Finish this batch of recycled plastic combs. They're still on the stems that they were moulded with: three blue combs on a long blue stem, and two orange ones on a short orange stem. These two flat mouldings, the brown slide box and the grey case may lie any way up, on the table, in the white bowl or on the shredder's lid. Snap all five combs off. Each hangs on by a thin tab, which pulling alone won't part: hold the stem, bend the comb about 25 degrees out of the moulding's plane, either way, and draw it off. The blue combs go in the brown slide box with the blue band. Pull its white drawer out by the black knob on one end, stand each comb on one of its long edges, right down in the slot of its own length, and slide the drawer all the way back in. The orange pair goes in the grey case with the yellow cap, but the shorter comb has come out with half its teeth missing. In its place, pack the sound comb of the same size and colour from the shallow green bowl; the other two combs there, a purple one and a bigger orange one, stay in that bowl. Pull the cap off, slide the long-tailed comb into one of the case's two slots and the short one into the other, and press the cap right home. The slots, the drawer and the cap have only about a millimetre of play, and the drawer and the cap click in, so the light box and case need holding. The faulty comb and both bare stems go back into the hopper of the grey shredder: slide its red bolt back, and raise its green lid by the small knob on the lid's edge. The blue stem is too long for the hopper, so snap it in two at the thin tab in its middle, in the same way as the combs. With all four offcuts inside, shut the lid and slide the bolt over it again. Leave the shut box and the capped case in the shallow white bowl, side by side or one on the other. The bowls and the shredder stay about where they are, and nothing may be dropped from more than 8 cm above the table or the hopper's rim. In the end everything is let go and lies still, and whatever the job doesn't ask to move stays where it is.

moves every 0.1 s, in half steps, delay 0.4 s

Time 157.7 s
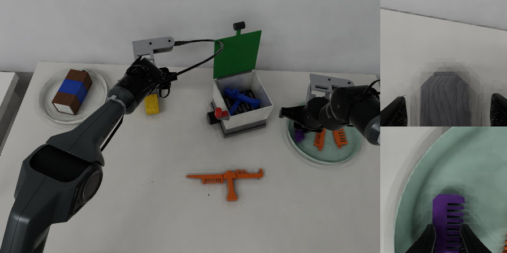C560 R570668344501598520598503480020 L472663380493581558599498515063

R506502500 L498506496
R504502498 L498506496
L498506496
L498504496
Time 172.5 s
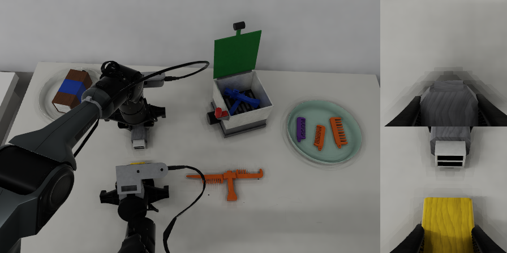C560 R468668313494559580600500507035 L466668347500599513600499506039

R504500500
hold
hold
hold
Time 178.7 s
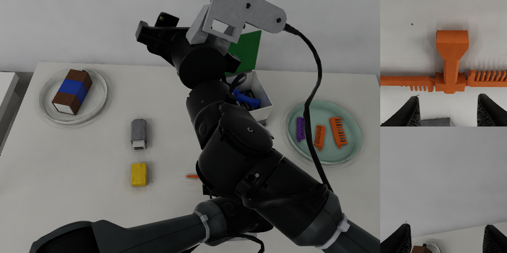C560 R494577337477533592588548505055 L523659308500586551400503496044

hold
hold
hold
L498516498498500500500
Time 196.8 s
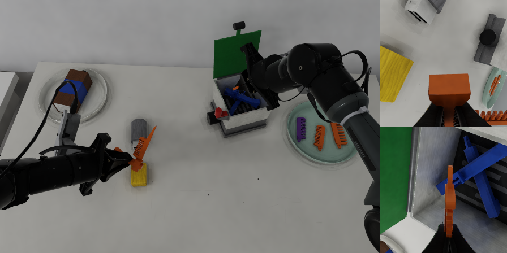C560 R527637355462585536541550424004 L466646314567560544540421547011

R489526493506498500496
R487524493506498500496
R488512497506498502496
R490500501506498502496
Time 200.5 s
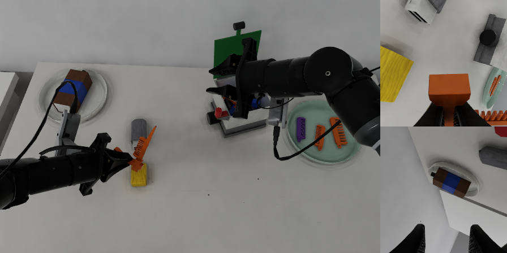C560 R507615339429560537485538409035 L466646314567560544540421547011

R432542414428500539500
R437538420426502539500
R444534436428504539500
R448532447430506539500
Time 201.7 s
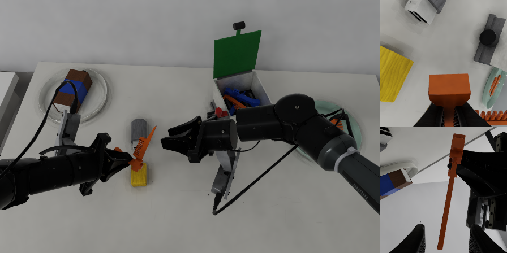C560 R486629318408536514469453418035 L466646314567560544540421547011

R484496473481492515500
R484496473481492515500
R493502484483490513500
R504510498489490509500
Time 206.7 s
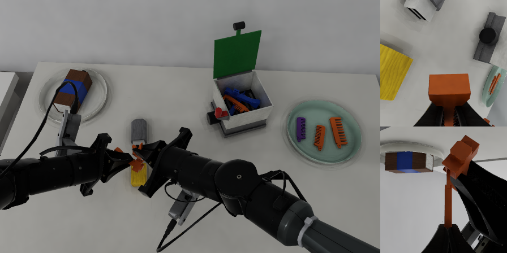C560 R471630312422541547449501414004 L466646314568560543540421547011

R511498513515498487496 L496502504
R511496513513498491496 L496500504
R507494510510498493496 L496500502
R505494508508500497496
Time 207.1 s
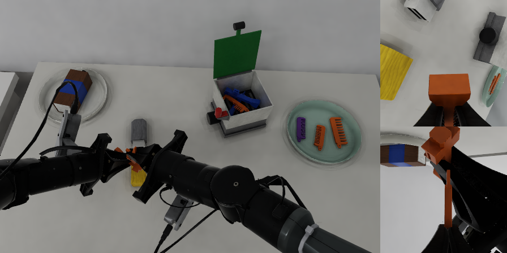C560 R469629309421541546451502413004 L466646314568560543540421547011

R504496506
R502496506
hold
hold
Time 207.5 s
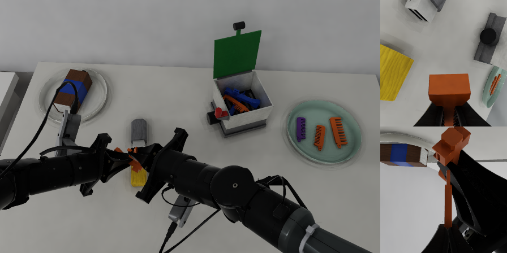C560 R470629310422542546453509412004 L466646314567560543540421547011

hold
R533480484492488507496 L526472526492500495490
R564458470489474513496 L550444553483500487490
R587454450483466515496 L569426568477500483490
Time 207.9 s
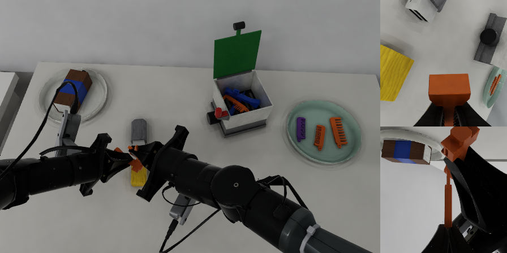C560 R470628311422541547453511412004 L466646314567560543540421547011

R592464434481460515496 L576422565473502484490
R585488422477462512496 L586420562473500488490
R577506419473466512496 L590416564475496492490
R554514432475474510496 L594416562480488495490
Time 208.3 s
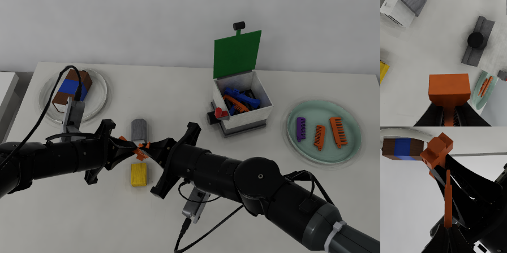C560 R478623310418539542457505410004 L470640321569559542536422551011

R532516446479480509496 L592418562482484495490
R512514463482486507496 L594420562486478495490
R500514474486492507496 L596422562487472493490
R493512480486494507496 L602428563487464489490
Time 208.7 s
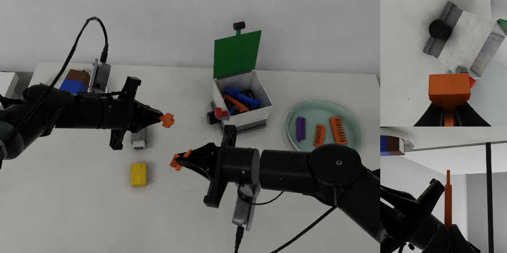C560 R494619300410537524472495404004 L485628333573560533532428562011

R491512485488496507496 L607430565489460485490
R489510487488496507496 L611444565487454479490
R489510489488496507496 L615456565486450473490
R489510489486496507496 L600468556488452473490
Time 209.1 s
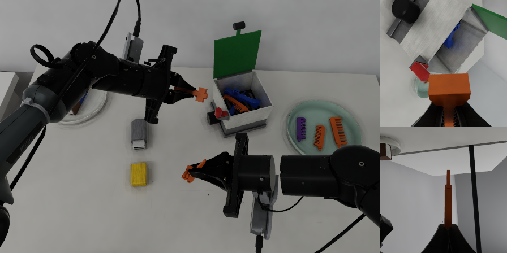C560 R498619296409537518477492403004 L502620341571564530526437574011

R489510491488496507496 L585472548492456472490
R494510494490498505496 L559460542502464476490
R496508498494500502496 L541446539509472477490
L520426535517480481490
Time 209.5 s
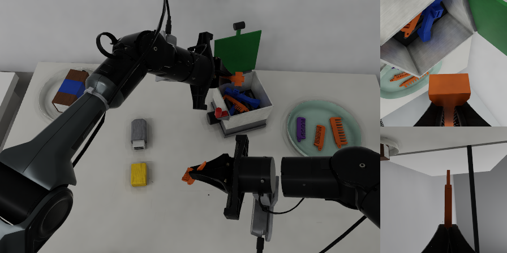C560 R498619295408536517478491403004 L521622349567566533506450587011

L510412531523486482490
L504408528525490484490
L504406524527492484490
L504408524527492486490
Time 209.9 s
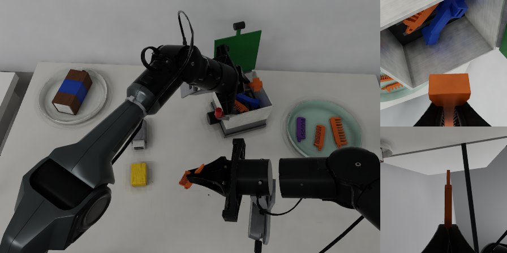C560 R497620294407535515480486403004 L531631352564568535490463592011

L504410524525492486490
L503434522523492486490
L503468518517494489490
L503506516510496493490
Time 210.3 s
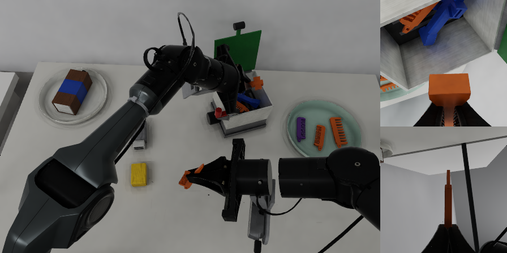C560 R497620294407535515479486403004 L531630353564568536488463592011

L505532510
L505538510502498498490
L505542512
L505540512
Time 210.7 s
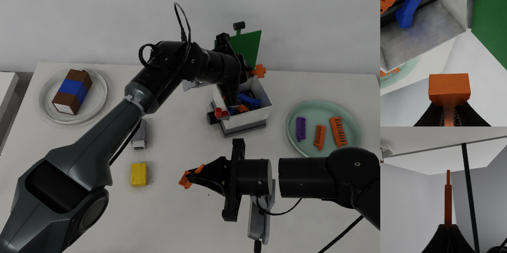C560 R497620294407535515479486403004 L531624355566562542485456588011

L505542510502496498490
L503530510
L503514510
L503502508
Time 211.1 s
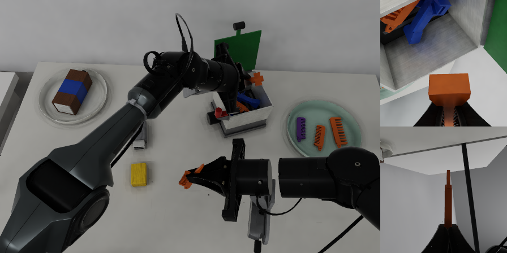C560 R497620294407535515479486403004 L532631355565563542486456589011

L503496508506498498490
L503498508
L503496508
L502496506
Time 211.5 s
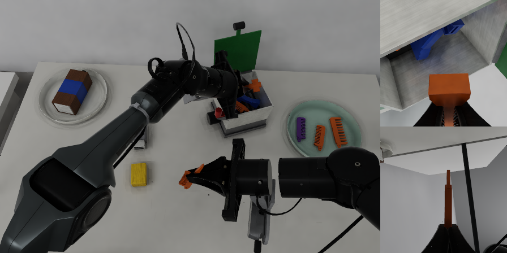C560 R497620294407535515479486403004 L532636355565564541485457589011

L502498504
hold
hold
hold
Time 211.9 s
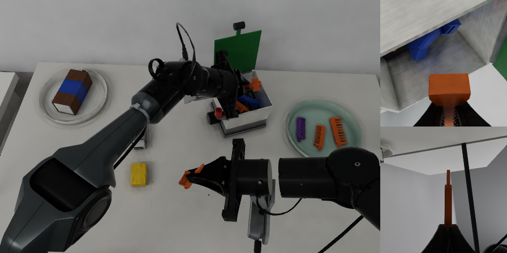C560 R497620294407535515479486403004 L532636355565563543485456588011

hold
L500500500498500500527
L500500500500500500527
L500500500500500500519
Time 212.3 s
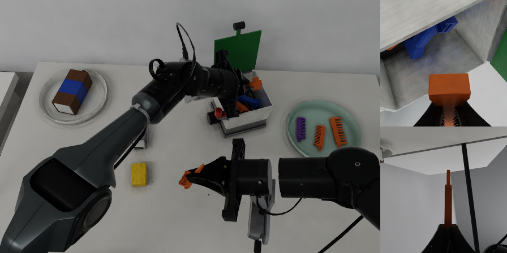C560 R497620294407535515479486403004 L532635356565562544484455588011

hold
hold
hold
hold
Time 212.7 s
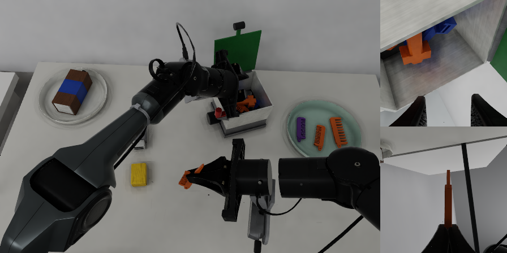C560 R497620294407535515479486403004 L532635356565562544484455588036

L500496500
L500490500
L496472498
L494454496502502502500
L477434485511510513522
L461414479521518521522
L440412474532524530511
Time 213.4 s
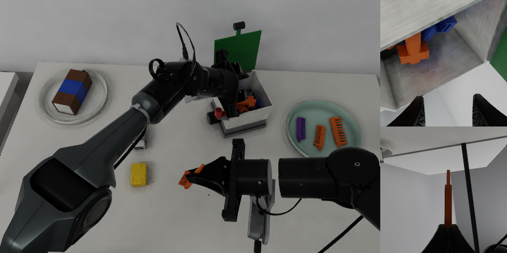C560 R497620294407535515479486403004 L532635356565562543484455588037

L428424471537528538500
L416456471537530546500
L410480472535532552500
L408502476532532554500
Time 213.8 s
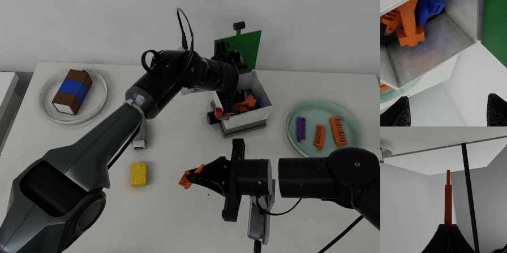C560 R497620294407535515479486403004 L530626353564564542493450586058

L408516480528532554500
L407534486524532559500
L403548488522532561500
L403562490518532561500
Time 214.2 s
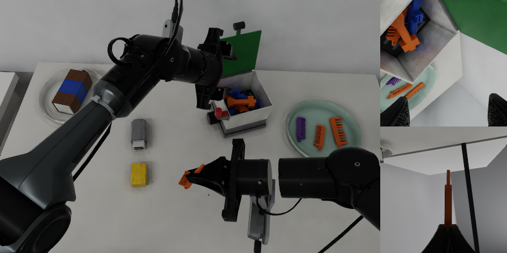C560 R497620294407535515479486403004 L518616347558568545520435573059

L403570492514532561500
L401582494510536561500
L399592493506538564500
L399600493502538564500
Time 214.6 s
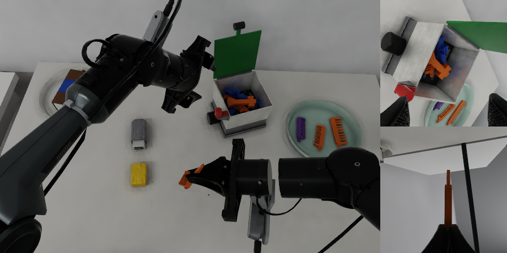C560 R497620294407535515479486403004 L505618344547576545550435557059

L401604492500538562500
L401608490496540560500
L399612491494540561500
L407608490492538555500
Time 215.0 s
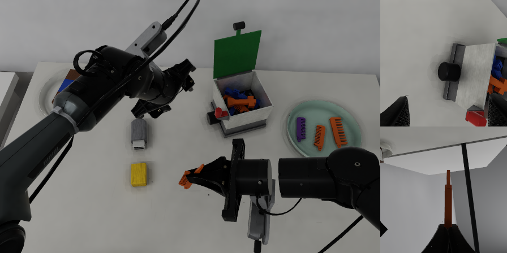C560 R497620294407535515479486403004 L492629341532585542577451541059

L415604488489534551500
L431588489489528541500
L441574490490522535500
L455554493492514525500
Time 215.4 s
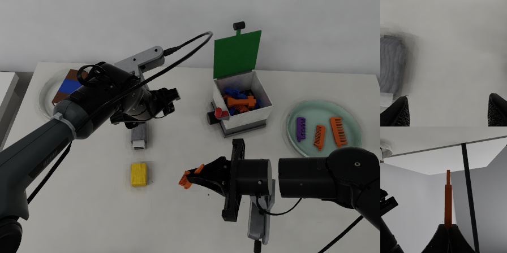C560 R497620294407535515479486403004 L478642339516592537594475522059

L464540494493508518500
L470532496493504514500
L472530494493502514500
L472530494493502514500
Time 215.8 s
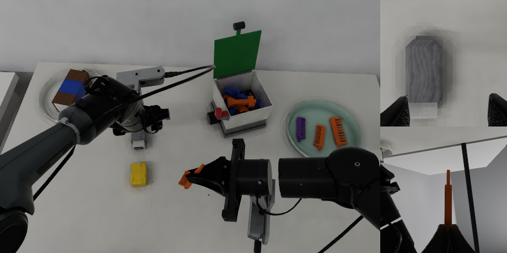C560 R497620294407535515479486403004 L471651338506594533599490508059

L474530494493502514500
L478526493493502513500
L484518493495500508500
L489510493
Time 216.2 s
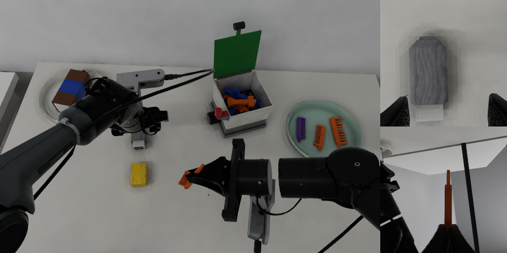C560 R497620294407535515479486403004 L470652338505594533599492506059

L494504494
hold
hold
hold
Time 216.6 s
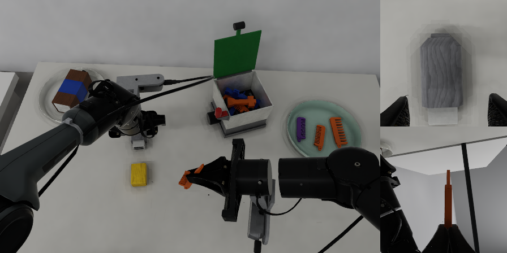C560 R497620294407535515479486403004 L467656337501595531600497505059

hold
L501510522510500501500
L503522542520500503500
L505526552524500502500
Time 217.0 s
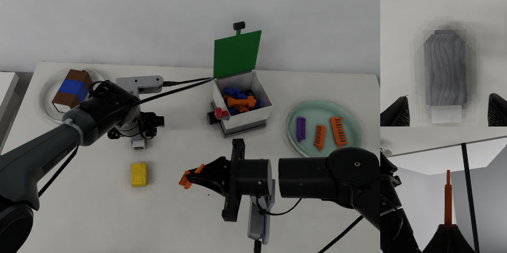C560 R497620294407535515479486403004 L467656337500595530600498505059

L509526551524502500500
L511520541520502499500
L512514531516504499500
L511516519510504499500
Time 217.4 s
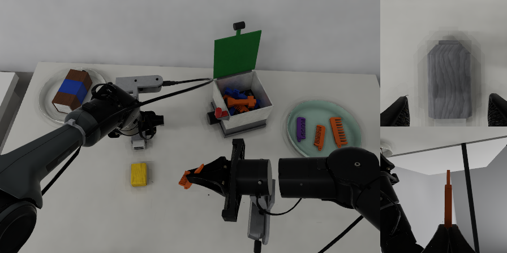C560 R497620294407535515479486403004 L466658340498594535600499507059

L511516513508504499500
L511514509506504498500
L513512507504504498500
L512510505
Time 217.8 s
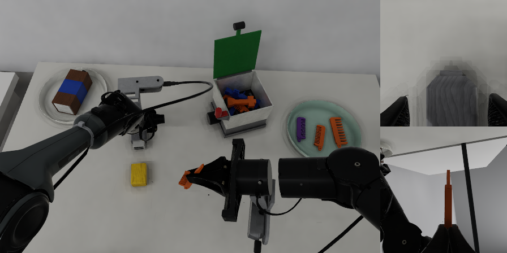C560 R497620294407535515479486403004 L466663346497590543600500507059

L512512505
L512512505
L512508505
L512500505
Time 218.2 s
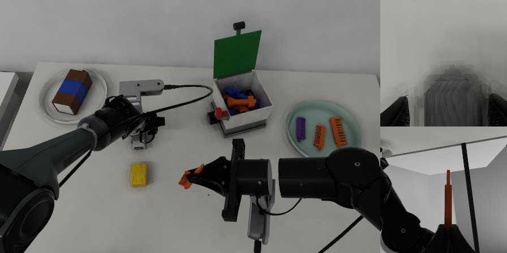C560 R497620294407535515479486403004 L465666346497590544600500507059

L512496505504504498500
L512496503
L512496503
L512496503
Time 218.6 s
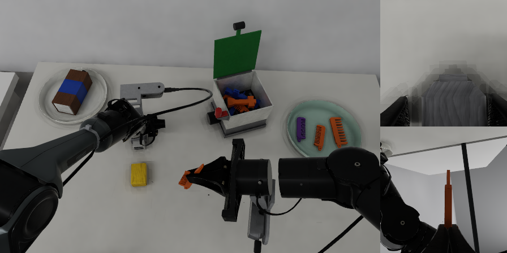C560 R497620294407535515479486403004 L465669347497590544600501507059

L510496503
L506496504
L502498502
hold
hold
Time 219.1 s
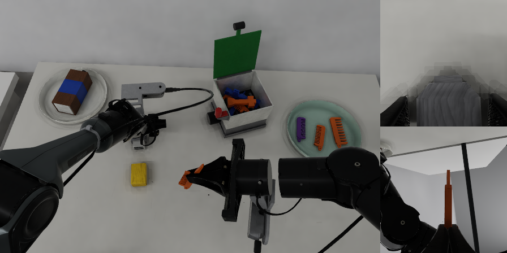C560 R497620294407535515479486403004 L466668347497590544600500506059

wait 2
L500498500500500500460
L500498500500500500460
L500498500500500500460
L500498500500500500461
L500500500500500500461
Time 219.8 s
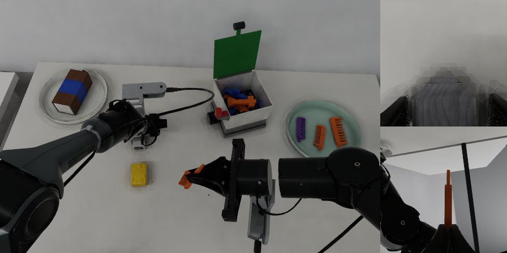C560 R497620294407535515479486403004 L467668347498589545600499505052

L500500500500498500461
R497498480514488493496 L500476498
R493496460529476486496 L502454496500498498490
R492494446541466481496 L513432479497496490490
